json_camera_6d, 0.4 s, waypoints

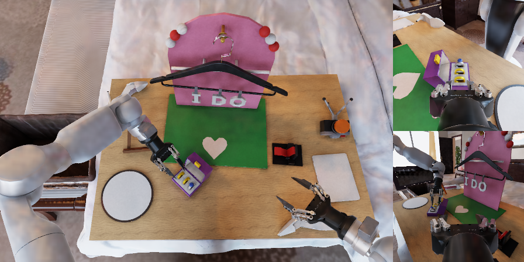R 265 169 820, -67 -44 60, 69 -67 29, 77. L -64 150 994, 53 74 43, -70 66 -27, 42. Camera 1077, -2 -41 -91
{"right": {"position": [0.265, 0.169, 0.820], "rotation": [-0.275, -0.602, -0.750, 0.687, -0.669, 0.285], "gripper": 0.077}, "left": {"position": [-0.064, 0.150, 0.994], "rotation": [0.484, 0.154, -0.862, -0.699, 0.660, -0.274], "gripper": 0.042}}

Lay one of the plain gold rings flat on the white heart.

{"right": {"position": [0.265, 0.169, 0.820], "rotation": [-0.275, -0.601, -0.750, 0.686, -0.669, 0.284], "gripper": 0.078}, "left": {"position": [-0.060, 0.154, 0.995], "rotation": [0.478, 0.159, -0.864, -0.705, 0.656, -0.269], "gripper": 0.020}}
